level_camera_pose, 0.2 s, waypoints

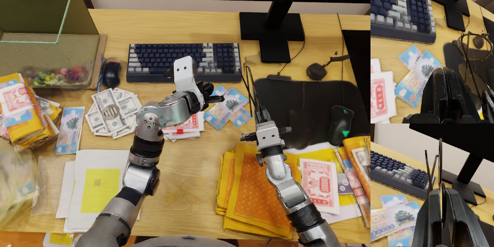R 193 564 278, -14 -1 99, 93 -35 13, 6. L 63 531 319, 52 55 66, 81 -55 -18, 0. Camera 701, 0 92 38, 100 0 0
R548641320486499599593465513006 L516633330552555566581445482000

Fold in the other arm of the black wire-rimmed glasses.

R553641320489504599593464512000
